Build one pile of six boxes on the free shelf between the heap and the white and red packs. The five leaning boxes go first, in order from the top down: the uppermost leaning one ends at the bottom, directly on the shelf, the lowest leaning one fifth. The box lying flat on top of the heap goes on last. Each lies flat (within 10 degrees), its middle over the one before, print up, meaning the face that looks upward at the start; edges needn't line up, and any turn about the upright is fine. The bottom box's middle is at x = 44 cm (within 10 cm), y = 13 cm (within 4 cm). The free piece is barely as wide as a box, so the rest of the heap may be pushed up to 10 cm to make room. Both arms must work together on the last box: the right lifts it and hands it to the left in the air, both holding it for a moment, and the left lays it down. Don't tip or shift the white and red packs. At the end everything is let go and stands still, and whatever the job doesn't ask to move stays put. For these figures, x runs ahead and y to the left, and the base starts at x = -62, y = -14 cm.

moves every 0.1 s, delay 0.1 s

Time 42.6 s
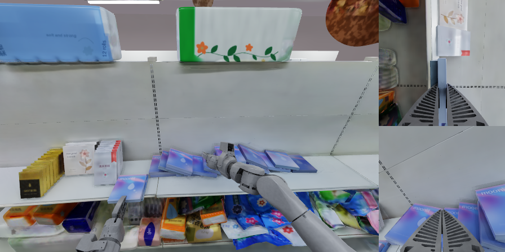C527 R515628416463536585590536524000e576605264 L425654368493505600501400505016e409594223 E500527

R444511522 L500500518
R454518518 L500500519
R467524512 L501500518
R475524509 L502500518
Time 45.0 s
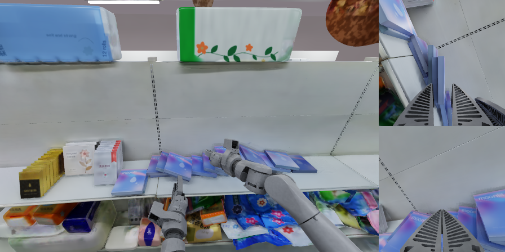C527 R522620412463534586590536525000e581605261 L486642383500507600538408506043e436608242 E500527

R502503498 L500502501
R502502499 L500502500
R502501500 L500503500
R502501500 L500502500
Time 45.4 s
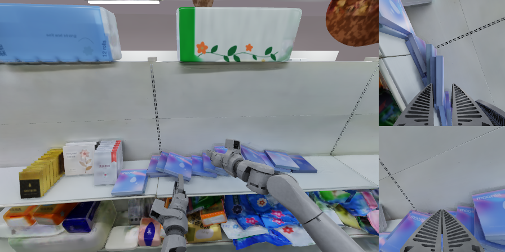C527 R523621412463535586590536525000e582605260 L486642384500507600538408507043e437608244 E500527

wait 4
L497503510500502500500
L493504519501504501500
L492502523501504502494
L495502521501503501494
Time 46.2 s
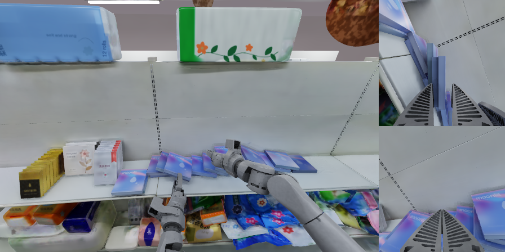C527 R523621412463535586590536525000e582605260 L484643389503507600538408506042e435607246 E500527

L499500519501501500492
L500500517
L501499511500500500481
L500498505500500500483
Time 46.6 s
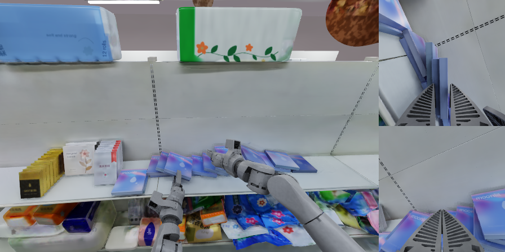C527 R523621412463535586590536525000e582605260 L484644395505507600538408505029e434607251 E500527

L500499501500500500475
L499500501500500500483
L499488494501500499485
L499476488501499498485
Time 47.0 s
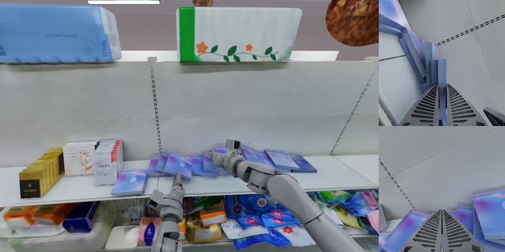C527 R523621412463535586590536525000e582605260 L484643396505507600538408505015e434607250 E500527

L476468481501497491485
L453465478502495484490
L440474473502495483490
L442483468502496485490
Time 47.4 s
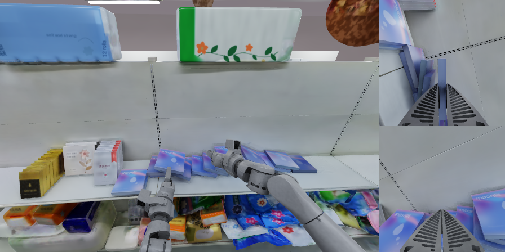C527 R523621412463535586590536525000e582605260 L471631390500505600522403504015e426605240 E500527

L441496465501497488490
L442504464500498491490
L446515467500499493490
L450522471500499495490
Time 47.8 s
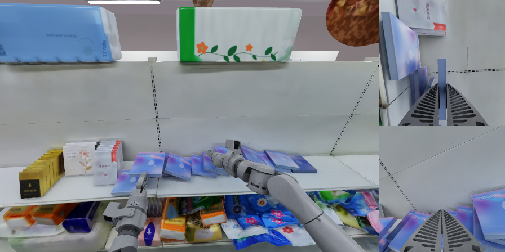C527 R523621412463535586590536525000e582605260 L446629377496503600505400503015e413597225 E500527

L458532481
L465538490499500499490
L471536497
L475531500
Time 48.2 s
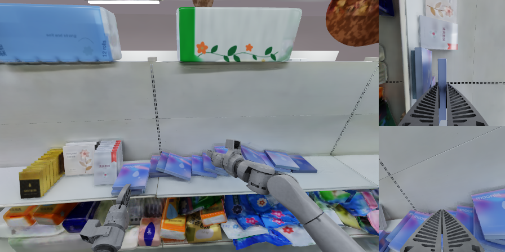C527 R523621412463535586590536525000e582605260 L429641371495503600500400503015e408592220 E500527

L486516502
L495505501
L499498501
hold
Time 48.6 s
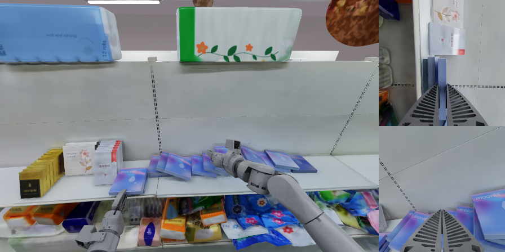C527 R523621412463535586590536525000e582605260 L425648371495504600500400504015e407593222 E500527

L499498501
L499498501
hold
hold
hold
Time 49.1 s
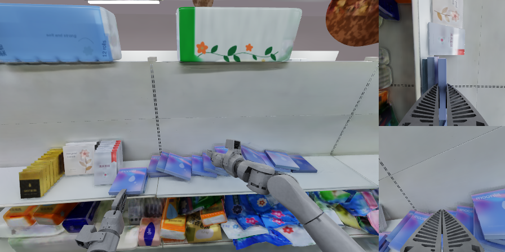C527 R523621412463535586590536525000e582605260 L425647371495503600500400503015e407593223 E500527

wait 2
L500504503499500501490
L499508505498499502490
L500508509
L501506511
L501503514
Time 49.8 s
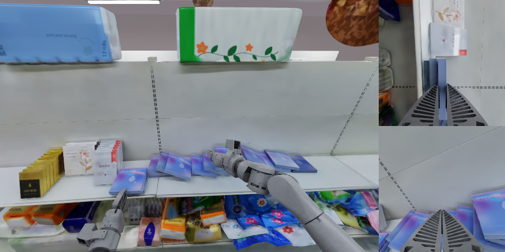C527 R523621412463535586590536525000e582605260 L424649373494505600502400505015e408594225 E500527

L502502515
L503502509499500500514
L504502502499500500508
L504502499500501500529
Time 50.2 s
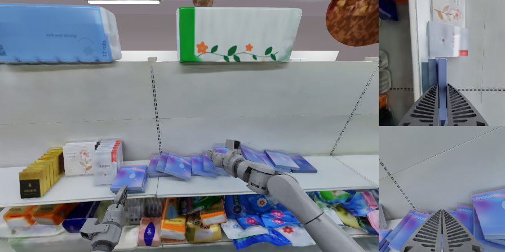C527 R523621412463535586590536525000e582605260 L423649378494504600502400504019e408595228 E500527

L503505498499501500524
L504508486498500500516
L504511474497500500507
L518508470
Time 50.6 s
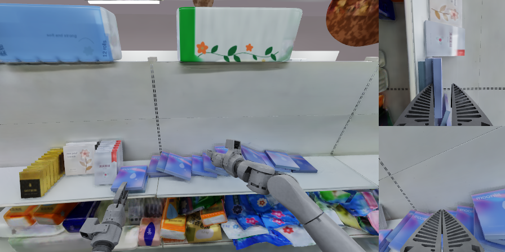C527 R523621412463535586590536525000e582605260 L424648376494503600502400503042e409595227 E500527

L531497476
L550495487499500501500
L560493497499500502500
L563492507499502507500
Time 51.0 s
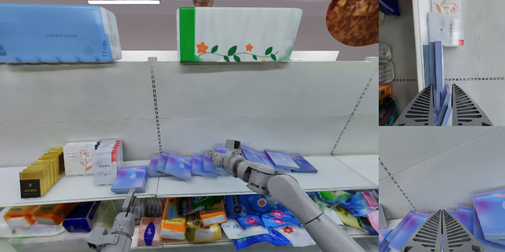C527 R523621412463535586590536525000e582605260 L439647369495505600504400505043e413596222 E500527

L561493513500503511500
L559497516500504516500
L560501518499505519500
L552502525500504517500
